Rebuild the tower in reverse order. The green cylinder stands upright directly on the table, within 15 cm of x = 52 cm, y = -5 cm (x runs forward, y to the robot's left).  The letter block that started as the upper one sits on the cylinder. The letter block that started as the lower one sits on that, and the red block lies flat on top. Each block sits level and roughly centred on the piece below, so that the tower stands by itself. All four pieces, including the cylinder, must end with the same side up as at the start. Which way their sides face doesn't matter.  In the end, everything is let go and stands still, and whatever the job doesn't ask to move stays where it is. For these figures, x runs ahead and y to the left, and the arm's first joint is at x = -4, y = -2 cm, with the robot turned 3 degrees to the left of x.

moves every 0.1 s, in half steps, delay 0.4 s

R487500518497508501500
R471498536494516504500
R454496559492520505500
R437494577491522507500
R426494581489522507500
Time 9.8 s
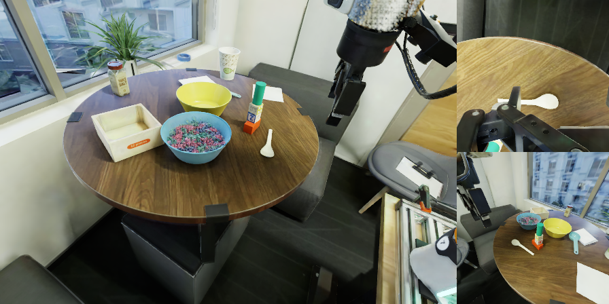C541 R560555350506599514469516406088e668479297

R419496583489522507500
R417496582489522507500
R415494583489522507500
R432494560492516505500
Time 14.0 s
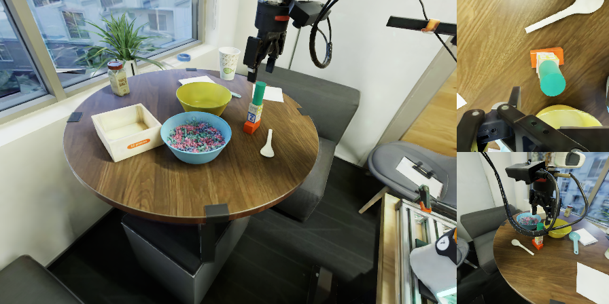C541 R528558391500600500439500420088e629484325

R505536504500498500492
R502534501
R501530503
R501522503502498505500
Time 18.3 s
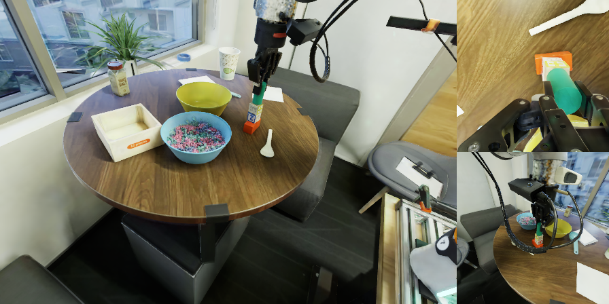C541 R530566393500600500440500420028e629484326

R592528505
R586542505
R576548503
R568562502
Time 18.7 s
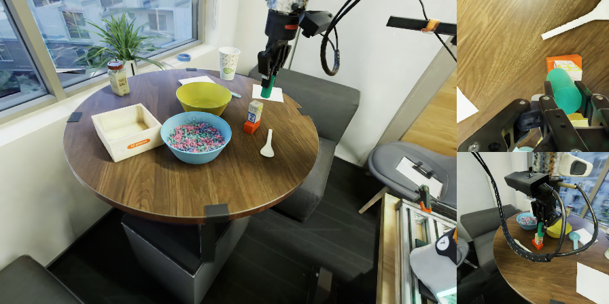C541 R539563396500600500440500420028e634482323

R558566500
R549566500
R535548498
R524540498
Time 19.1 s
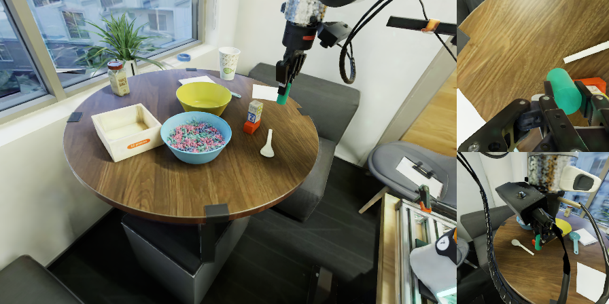C541 R549569398501600500440500420028e639481321

R515534499
R511530500
R508528501
R506524500
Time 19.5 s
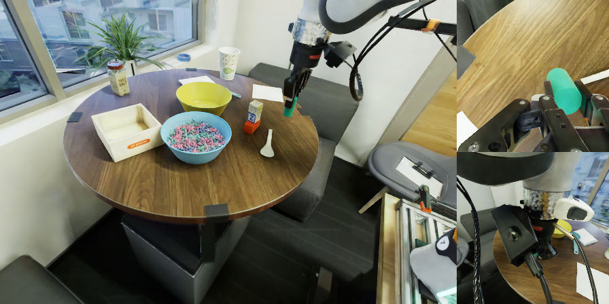C541 R557579398501600499440500420028e641480320

R504516501
R501514503
R499514504
R498516506
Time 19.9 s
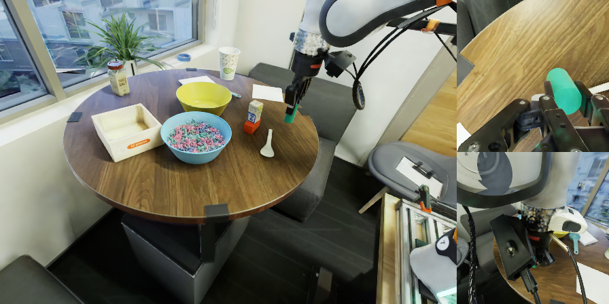C541 R558584398501600500440500420028e641480320

R498520506
R498516506
R495512507
R495506507
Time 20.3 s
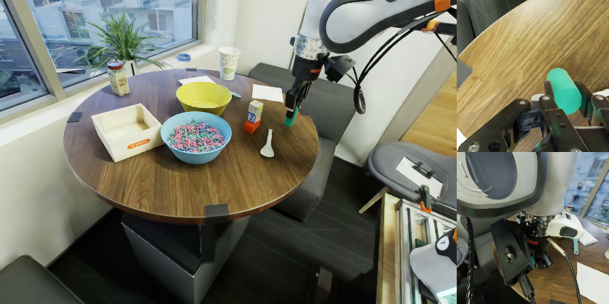C541 R559586397501600500440500420028e641480320

R493504508
R493504508
R493504508
R495504509
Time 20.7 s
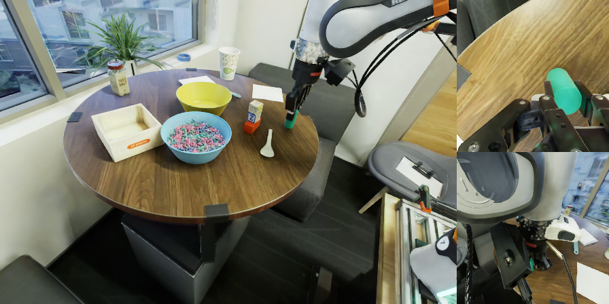C541 R560588397501600500440500420028e641480320

R495504507
R493502506
R493502506
R493502506
R493502506
R493502506
R493500506
R494500504
R494498504
R494496504
R494496504
R494496504
R495496502
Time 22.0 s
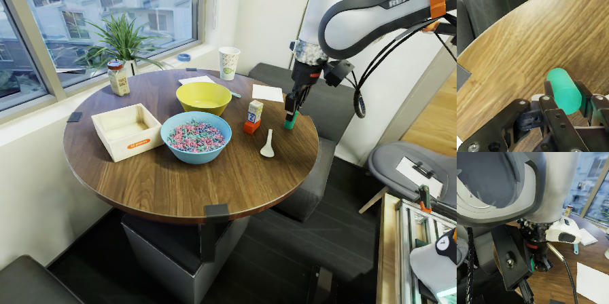C541 R560589398500600500440500420028e641480321

R493496502
R495496502
R495498502
R496498500
R496498500
R497498501
R496500500
R497504501
R497504501500500500540
R496502500500500500540
R497500501500500500540
R498500499500500500540
R498492499500500500540
R498486499500500500533
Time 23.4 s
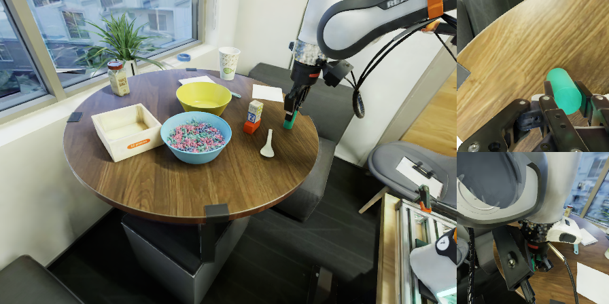C541 R559589398500600500440500420032e640480321

R486468497500500500524
R474452495500500500515
R446430486498500499505
R417414475
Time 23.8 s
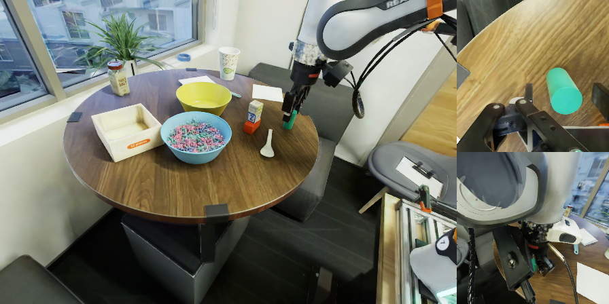C541 R559589398500600500440500420068e640480321

R404422470
R397438472498506495500
R404458476498506495500
R425474484496508494500
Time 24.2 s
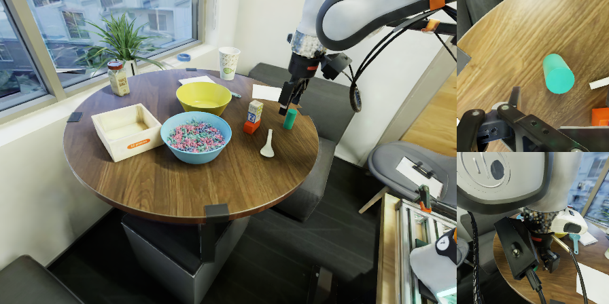C541 R555583399499600501441500420088e640480321

R440496490497508492500
R450510492498508493500
R457518490498506493500
R462518488498506495500
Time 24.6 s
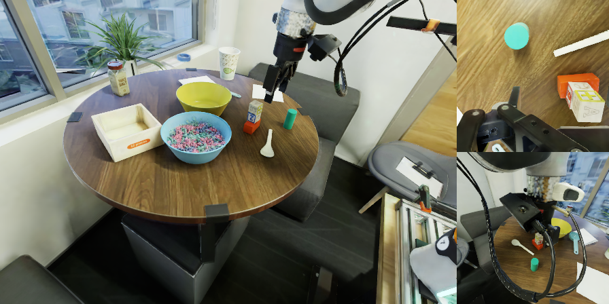C541 R541573395497600501442499419088e636482322

R468514490500506496500
R478512491500508496500
R486512492500508496500
R489512494501508496500
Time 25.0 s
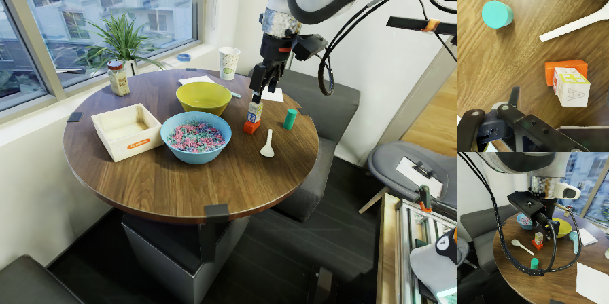C541 R533575394498600500442499419088e630484325

R491514495501506496500
R489514494501506498500
R491510495503506499500
R491506495503506499500
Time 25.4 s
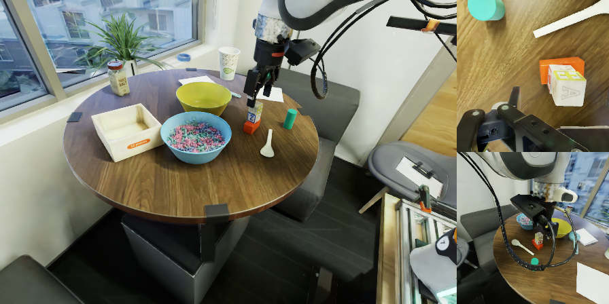C541 R531578394499600499441499419088e628485327

R494502493503506499500
R495498492503506499500
R495498492503506499500
R495498492503506499500
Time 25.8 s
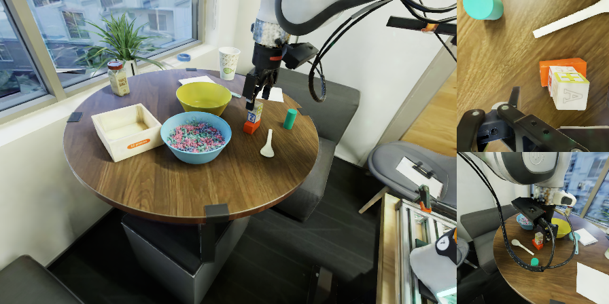C541 R530580394499600499441499419088e627486328

R495498492503506499500
R497498492503506499500
R498498493
hold
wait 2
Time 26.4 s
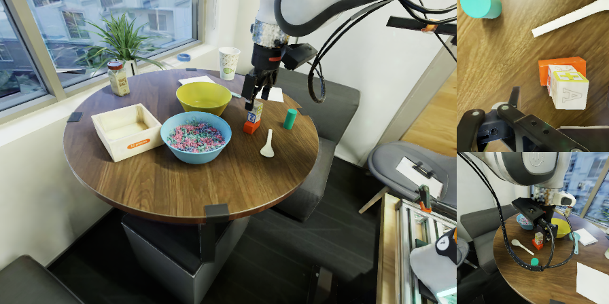C541 R530580394499600499441499419088e626486328

hold
hold
hold
R504498501
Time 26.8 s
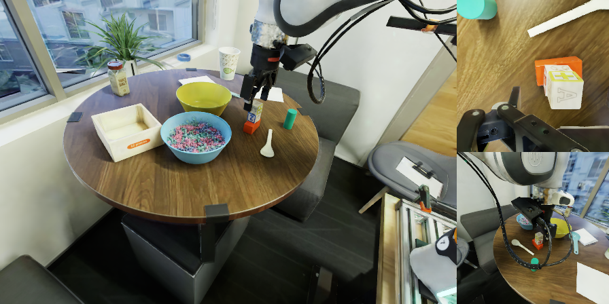C541 R529580393499600499440499420088e626486327

hold
hold
hold
hold
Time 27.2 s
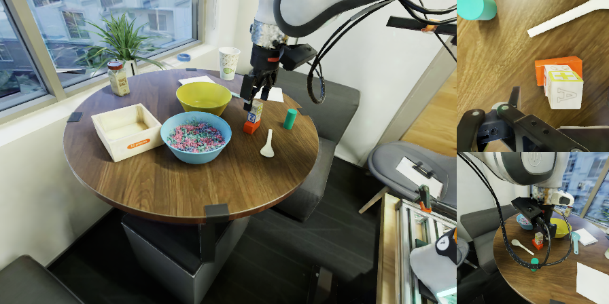C541 R529580393499600499439499421088e626486327

R503498499501500498460
R503498499501500498460
R503498499500500500460
R503498499498500499460
R503498499498500499460
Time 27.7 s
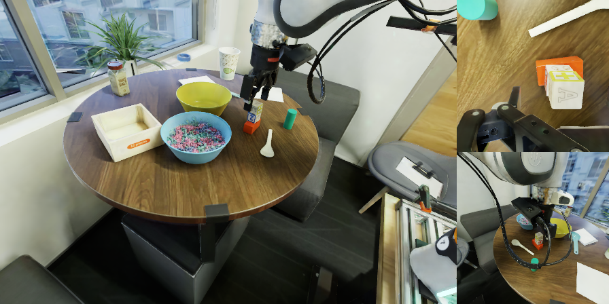C541 R529580393500600500439500421086e626486327

R503498499498500499460
R503498499498500499460
R503498499498500499464
R503498499498500499470
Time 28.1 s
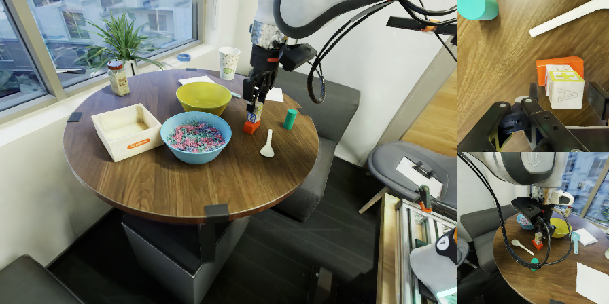C541 R529580393500600500439500421051e626486327

R503498499498500499470
R503486499498500499470
R503474499
R518464503
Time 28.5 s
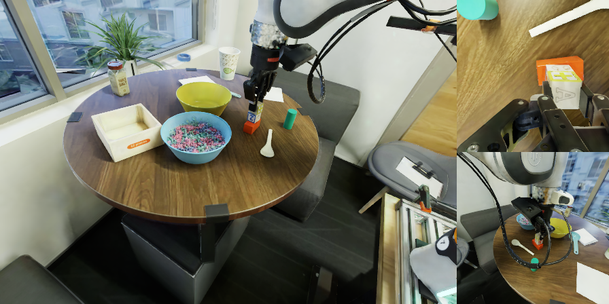C541 R529580393500600500439500421030e626486327

R534460506
R562466511
R584476515
R586488511
R593500508
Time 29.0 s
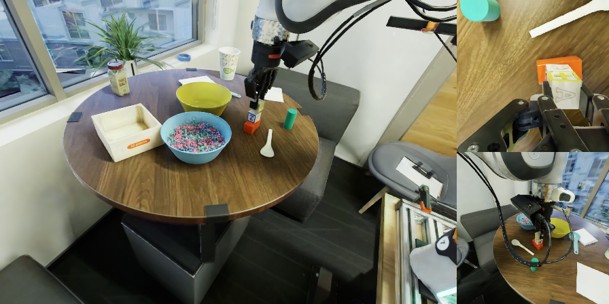C541 R530577393500600500439500421030e627485327

R590506504497494501490
R585510502499494502490
R564510501499494502490
R551514502500494504490
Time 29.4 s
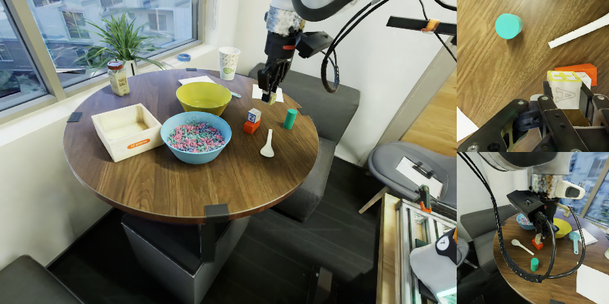C541 R539573397501600500437501422030e633483324

R540516502500494504490
R535520505500494504490
R530518505500494504490
R526516505502494505490
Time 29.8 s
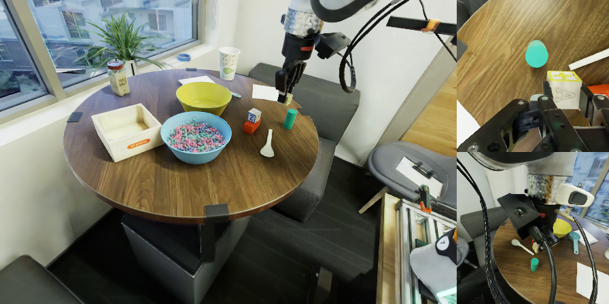C541 R551574397502600499437501422030e638481322

R519512505502494505490
R516514504502494505490
R514516503500494504490
R513520505500494504490
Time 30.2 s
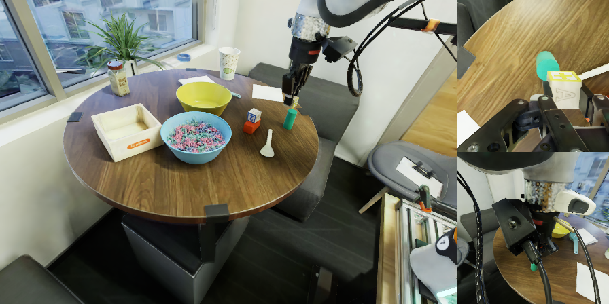C541 R555576398502600499437501422030e641480320

R511518506500494504490
R509514505502494505490
R505510504502494505490
R503506503502494505490
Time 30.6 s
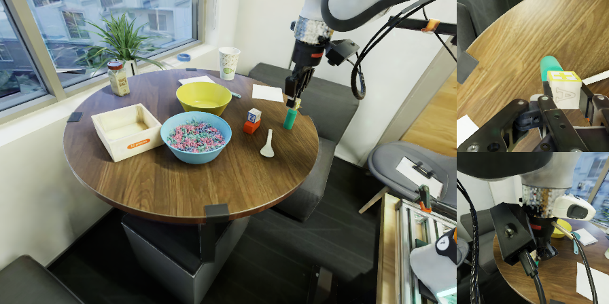C541 R557577398502600499437501422030e642480320

R503504503500494504490
R502502505500494504490
R503502503
R501502503
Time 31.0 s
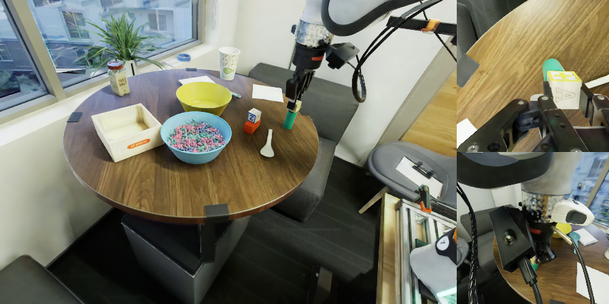C541 R558579398502600499437501422030e642480320

hold
hold
R501504503
hold
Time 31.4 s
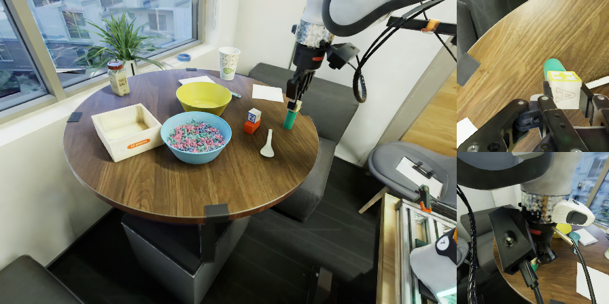C541 R559579398502600500438501421030e642480319

hold
hold
hold
hold
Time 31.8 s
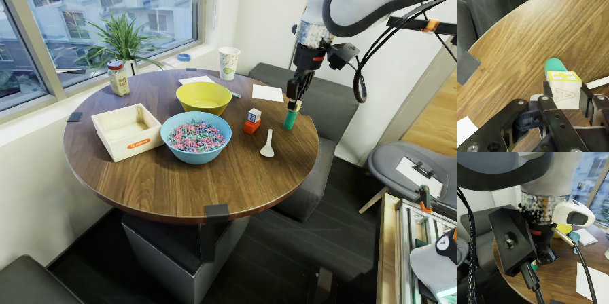C541 R559579399501600500439501421030e642480319

hold
hold
hold
hold
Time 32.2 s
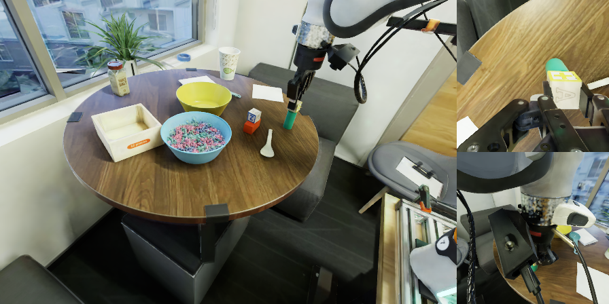C541 R559579399501600500439501420030e642480319

hold
R498504499
R496508499
R496508499500500500540
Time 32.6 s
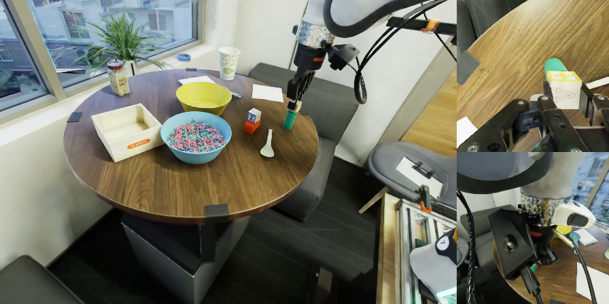C541 R559579399500600500439500421030e643480319

R496506499500500500540
R496504499500500500540
R496502499501500498540
R498496499501500498540
R498490499501500498531
R488472498501500498522
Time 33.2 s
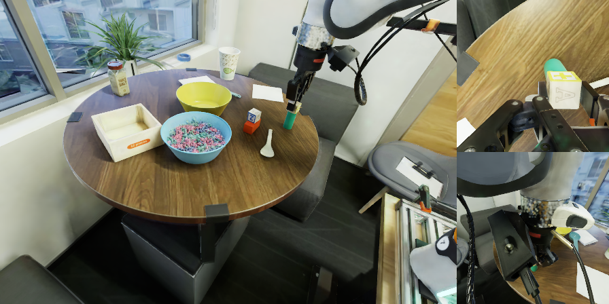C541 R559580398500600500439500421043e643480319

R478456496501502498512
R449456489
R425462482
R410474479498504495500
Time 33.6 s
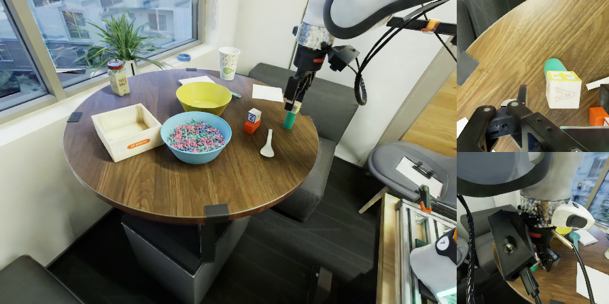C541 R559579399499600500439500421080e643480319

R400500481496506494500
R396522486496508494500
R399536490497508492500
R419532495497508492500
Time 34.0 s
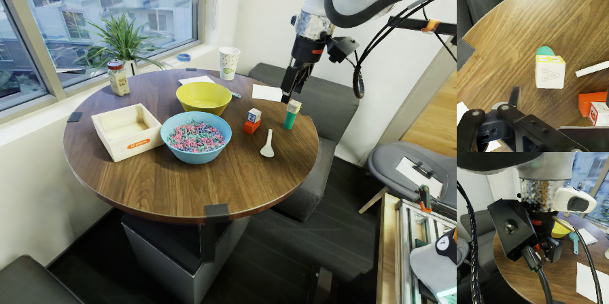C541 R553574397497600502440500420088e642480319

R430536499496508494500
R444536502498508495500
R450538502500508496500
R453536499500506496500
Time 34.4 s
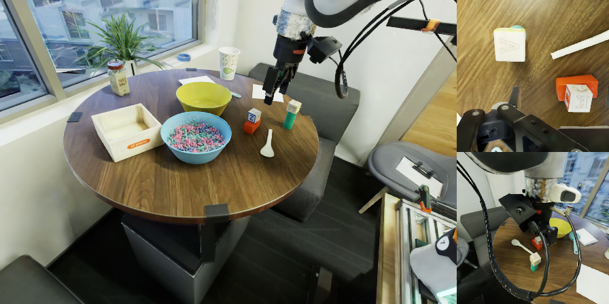C541 R541575394498600501440499420088e636482322

R456532498501506496500
R463522501501506496500
R471518504501506498500
R474518505501506496500
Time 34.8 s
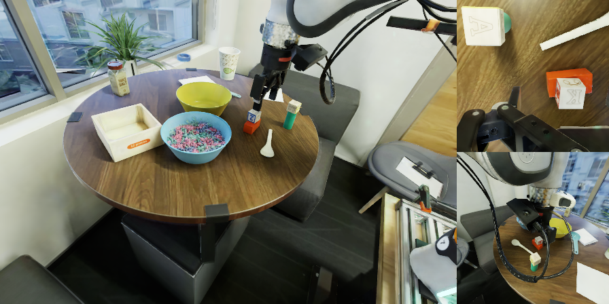C541 R535581393499600500440499420088e630484325

R477520504501506496500
R477522504501506496500
R478524502501506498500
R478520502501506498500
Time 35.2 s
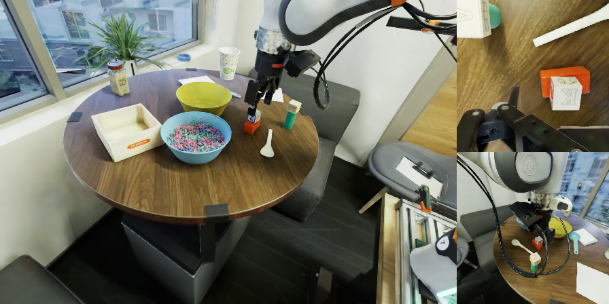C541 R532583393499600499440499420088e628485327

R480516501501506498500
R481510499501506496500
R483508500501506496500
R483506500501506498500
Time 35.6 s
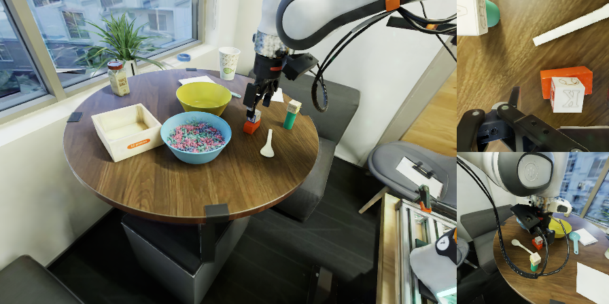C541 R532586393499600499440499420088e627486327

R483506500501506498500
R483506500501506498500
R483506500501506496500
R483506500501506496500
R485506501
R488504504
R490504505
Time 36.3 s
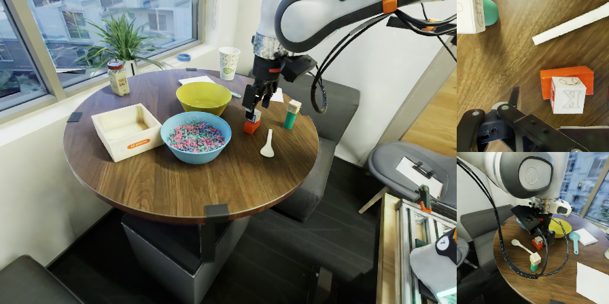C541 R531587393499600499440499420088e626486328

R490504505
R490504505
R490502505
R490502505
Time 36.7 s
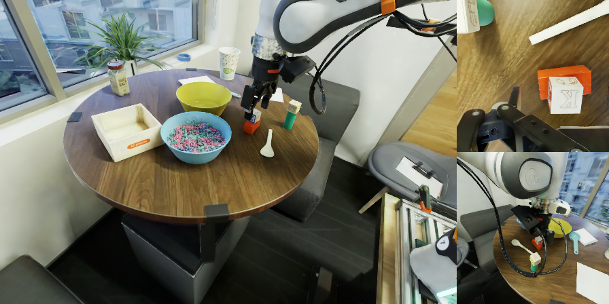C541 R531587393499600499439499421088e626486328

R490502503
R493502502
R495502502
R497502503
R497502503
hold
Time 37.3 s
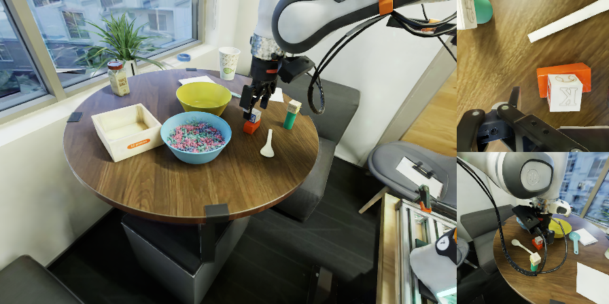C541 R530587393499600499438499421088e625486328

hold
hold
R504498500
R504498500
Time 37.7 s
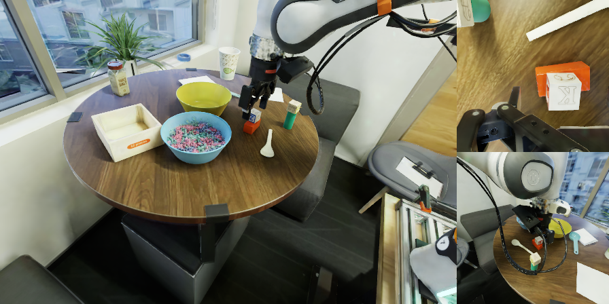C541 R529587393499600499438499422088e625487328

R503498499
hold
hold
R503498499500500500460
